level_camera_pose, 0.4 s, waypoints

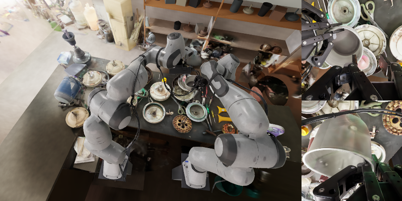R 325 833 585, -37 92 8, 10 12 -99, 9. L 244 763 637, 34 94 3, -92 33 20, 42. Camera 1180, 2 87 50, 100 -2 0
R581708396463592508510512401009 L561691409534594503408533520042

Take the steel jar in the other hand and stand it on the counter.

R580708396462592508510512401000 L569710409534594502407533517042
